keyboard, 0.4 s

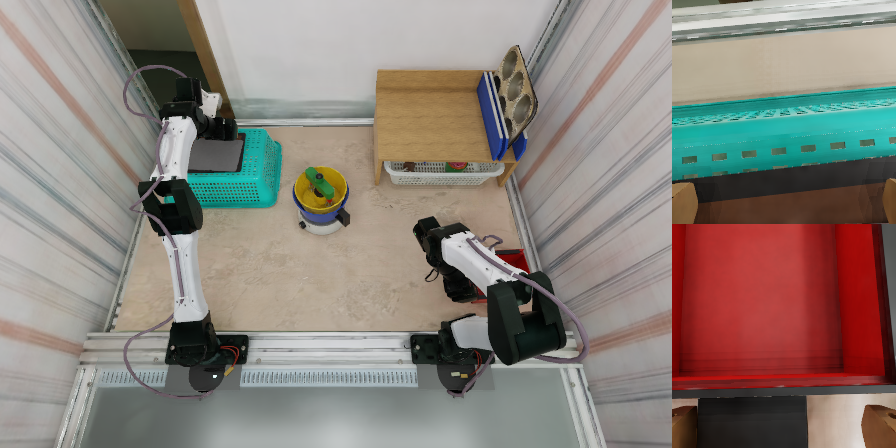R 325 904 329, 57 82 -1, 2 -3 -100, 68. L -365 829 776, 5 83 55, 100 0 -8, 79. Camera 960, -1 88 48, 100 1 0

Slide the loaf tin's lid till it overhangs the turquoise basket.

R> x1 L> d1
